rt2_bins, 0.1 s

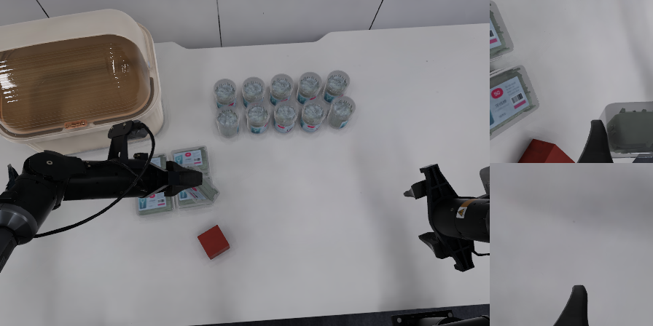R 203 -287 191, 28 8 -96, -93 -24 -29, 72. L 299 114 207, 15 -75 -64, -26 -66 71, 56. Camera 85 28 845, 34 -3 -94, -9 -100 0

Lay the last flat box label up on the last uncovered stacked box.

0 128 128 128 128 128 128 69 129 132 125 127 140 137 126
